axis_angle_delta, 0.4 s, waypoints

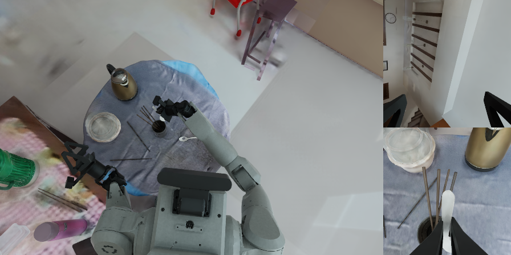R 565 219 243, 17 74 -65, 97 -25 -4, 9. L 232 436 619, 37 66 66, -52 -44 73, 89. Camera 70 9 1403, 34 2 -94, 10 -100 2

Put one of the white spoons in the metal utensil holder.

right position: -2.0 2.3 -4.7; rotation: 0.48 0.59 -0.65 4.4; gripper: 0.0
left position: 0.0 0.0 0.0; rotation: 0.85 -0.46 0.28 0.1
